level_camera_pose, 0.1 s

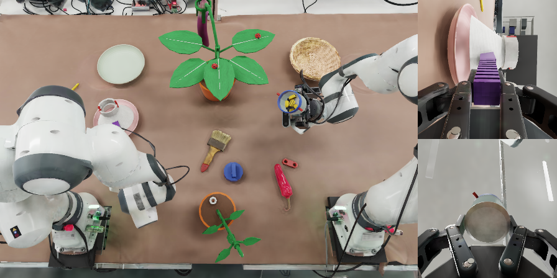R 250 676 360, -57 -78 -27, 0 33 -94, 65. L -355 967 346, -42 15 90, -5 -99 14, 23. Camera 1053, -1 94 35, 100 1 0
R562669340443422473500533406065 L411742337458515590495401514023

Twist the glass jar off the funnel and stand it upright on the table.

R563669340443422473500533406024 L411743337458514590495401513000
